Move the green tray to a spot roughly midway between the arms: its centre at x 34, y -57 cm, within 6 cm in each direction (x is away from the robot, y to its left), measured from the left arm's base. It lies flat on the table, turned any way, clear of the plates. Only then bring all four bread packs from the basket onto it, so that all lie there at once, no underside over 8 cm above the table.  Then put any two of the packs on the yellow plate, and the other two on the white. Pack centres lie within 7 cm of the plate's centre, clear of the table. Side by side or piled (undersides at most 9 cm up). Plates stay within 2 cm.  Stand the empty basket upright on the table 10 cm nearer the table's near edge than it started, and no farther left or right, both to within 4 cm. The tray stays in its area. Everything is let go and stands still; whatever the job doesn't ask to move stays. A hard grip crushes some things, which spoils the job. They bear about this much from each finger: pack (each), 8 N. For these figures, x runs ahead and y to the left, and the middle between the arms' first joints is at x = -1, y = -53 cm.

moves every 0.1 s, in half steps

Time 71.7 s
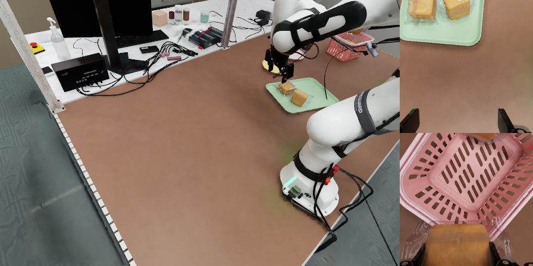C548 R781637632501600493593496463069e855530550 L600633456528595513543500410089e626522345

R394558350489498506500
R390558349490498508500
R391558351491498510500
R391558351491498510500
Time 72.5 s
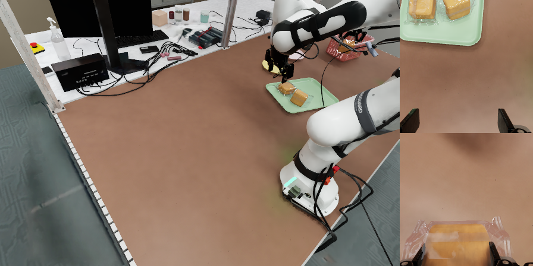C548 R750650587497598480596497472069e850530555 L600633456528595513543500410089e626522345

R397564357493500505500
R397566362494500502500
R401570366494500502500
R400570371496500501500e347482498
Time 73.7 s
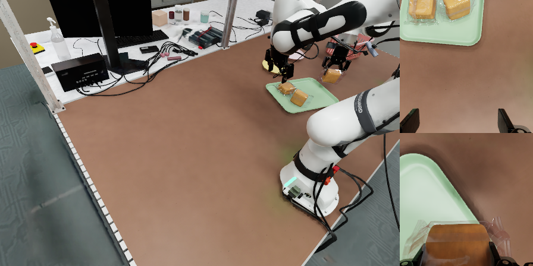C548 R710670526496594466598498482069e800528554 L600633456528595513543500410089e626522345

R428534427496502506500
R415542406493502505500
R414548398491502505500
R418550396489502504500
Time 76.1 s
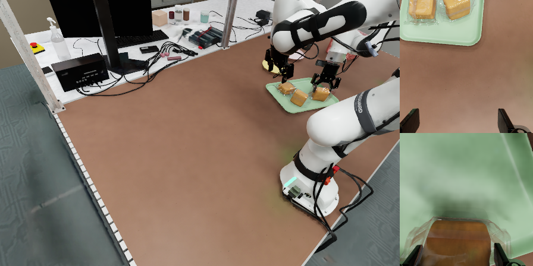C548 R695685503493592461599500483085e776543560 L600633456528595513543500410089e626522345

R500500500500500500507
hold
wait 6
R511476511
R519452523
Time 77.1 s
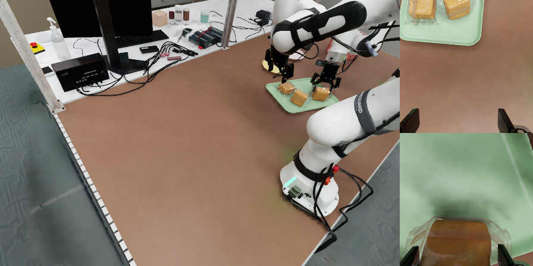C548 R695685503493592461599501483088e776543560 L600633456528595513543500410089e626522345

R527416543
R542392565
R566398595509490495500
R588416614515482490500
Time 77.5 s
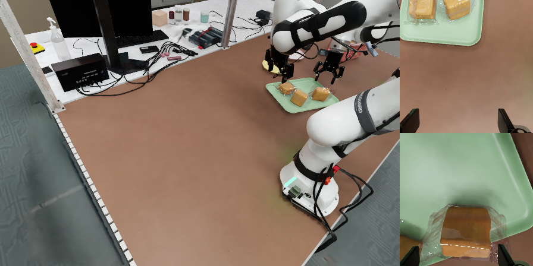C548 R693671509490590458598502482088e787537563 L600633456528595513543500410089e626522345

R610448634521474488500
R622468642523468487500e590428376
R622480638523468487500e563436333
R607496607518474487500
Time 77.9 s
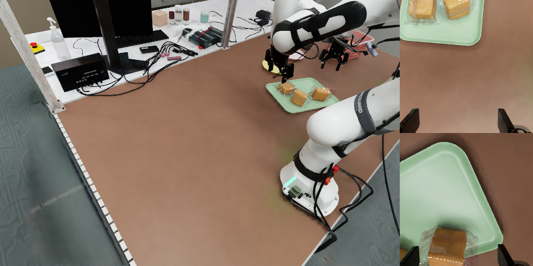C548 R704661528496593462600502493088e802528555 L600633456528595513543500410089e626522345

R604510594520476484500
R591514577518480487500e534488477
R600506595517476487500
R609492615512474487500
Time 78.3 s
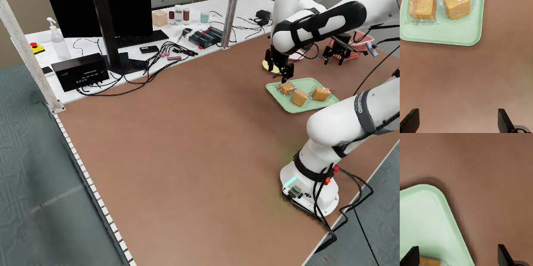C548 R717662546506597477600496506088e809524547 L600633456528595513543500409089e626522345

R616480627507472489500
R617472625503472490500
R618468620501470491489
R618470616501468491489
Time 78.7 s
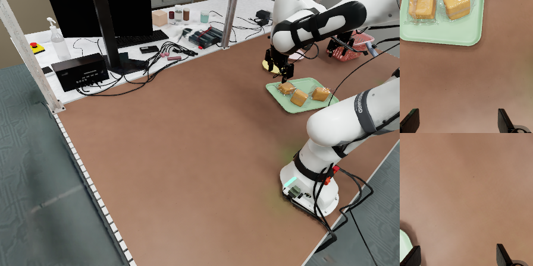C548 R733659570513598486598489518082e821525556 L600633456528595513543500410089e626522345

R618472616503466490492
R616472616505464490500e598520534
R615472619507464489500e593520525
R614470622507464489500
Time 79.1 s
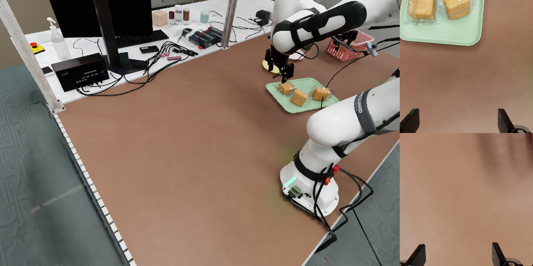C548 R749655591519598495594483531077e834528561 L600633456528595513543500410089e626522345

R613470624507464489500
R612470627507464489500
R613470629508464488500
R613472629508464486500
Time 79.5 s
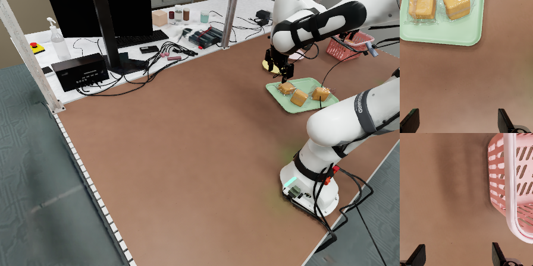C548 R762652610523597505588478542077e842529561 L600633456528595513543500409089e626522345

R613472629508464486500
R613474630508464486500e551518500
R613474630508464486500e549518501
R613474629508464486500
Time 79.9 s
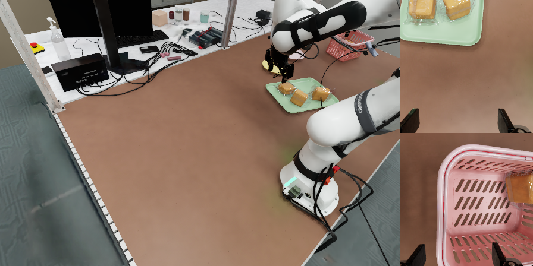C548 R778648633526595517579469553077e849531560 L600633456528595513543500409089e626522345

R608478628506464487500
R602480630506464487500
R584502622505468490500
R571524614504472492500
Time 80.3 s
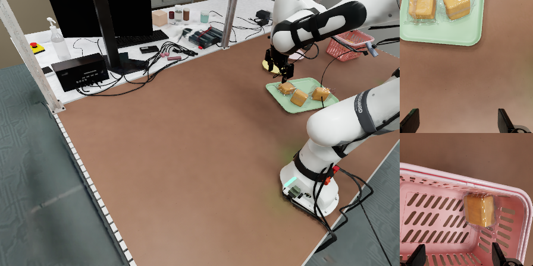C548 R794645654528592527569461561077e854534561 L600633456528595513543500409089e626522345

R555562588500478494500
R543588569498484494500
R529588538498488494500
R518576514497490497500
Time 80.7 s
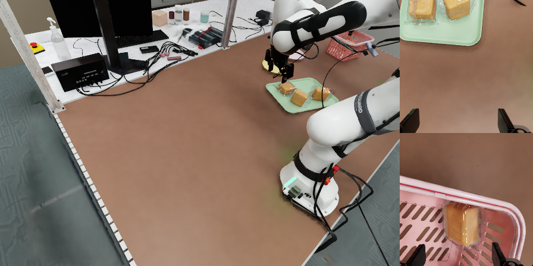C548 R804657666529591530564459565077e854538569 L600633456528595513543500409089e626522345

R508546504497494499500
R500522500
R496508500
R494502500
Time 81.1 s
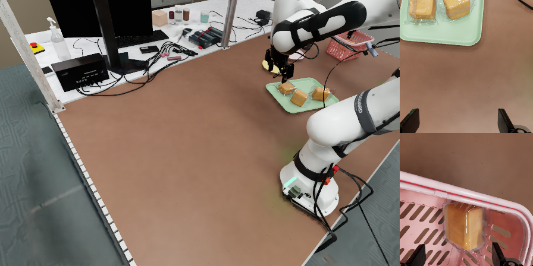C548 R805661666528591530563459566077e854539572 L600633456528595513543500409089e626522345

R496500500
R496500501
R498502501
hold
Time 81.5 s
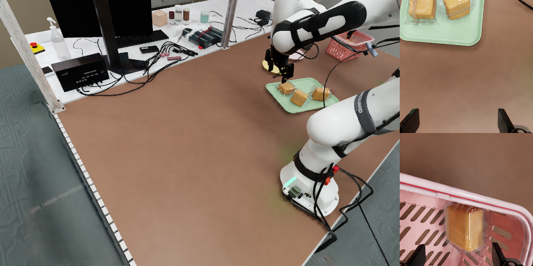C548 R804661667528591530563459566077e854539572 L600633456528595513543500409089e626522345

hold
hold
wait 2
R508522516
R514548531
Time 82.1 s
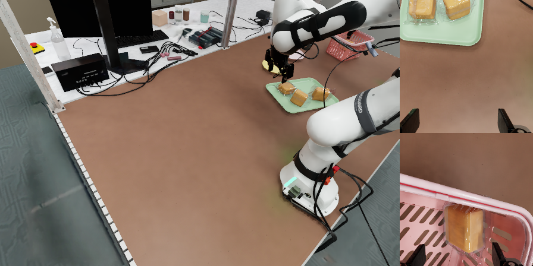C548 R805663668529591530562458566077e854540573 L600633456528595513543500409089e626522345

R518566536
R514578531
R510578526498502505500
R507576523498504507500
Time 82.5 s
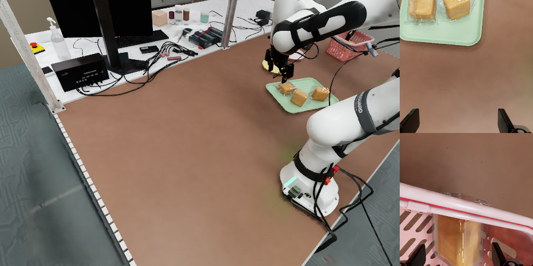C548 R809673672530591530560458568077e855545579 L600633456528595513543500409089e626522345

R504568522500504506500
R504562522500504506500e510544539
R490542495502504506500e500520522
R479524472501506504500
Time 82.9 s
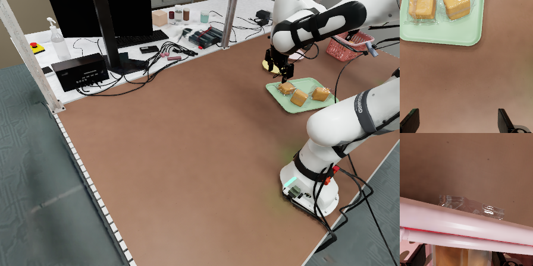C548 R810681674528591529561459568077e857551584 L600633456528595513543500409089e626522345

R467508459
R465500451
R465498447
R468496444
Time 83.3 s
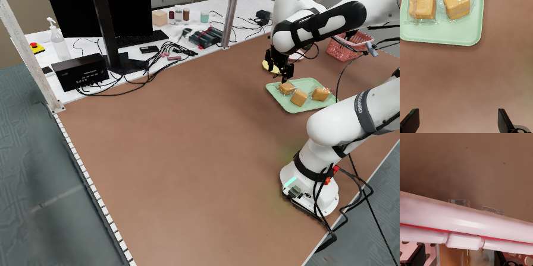C548 R805683669526592529562461568077e855551585 L600633456528595513543500409089e626522345

R474492443
R477488445
R482480447502504495500
R487472447504504494500
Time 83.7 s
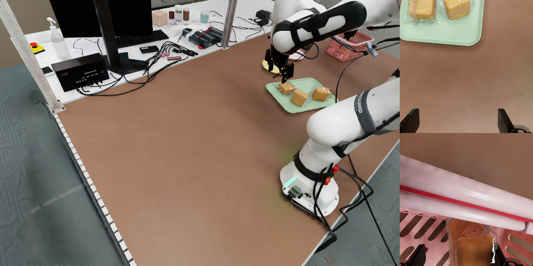C548 R799683664525592529562462568077e854549584 L600633456528595513543500409089e626522345

R496450450502504495500e466438451
R506432453502506495500e465428434
R524416472481506511500
R538406488461504527500
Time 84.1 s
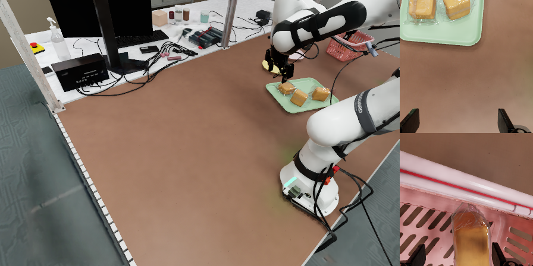C548 R797675660523594525564466569077e853544579 L600633456528595513543500409089e626522345

R552406506444502545484
R556408524436500556484
R539436530441498554487
R511462528446498550500e576594542
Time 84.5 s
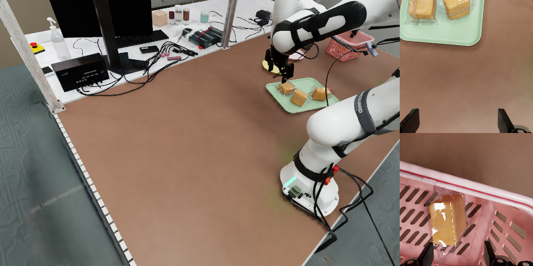C548 R808661666504600499569498572061e863546574 L600633456528595513543500409089e626522345

R487498511463496537500e552582547
R476524498475496524500
R474524486483496513500
R478512482488498507500
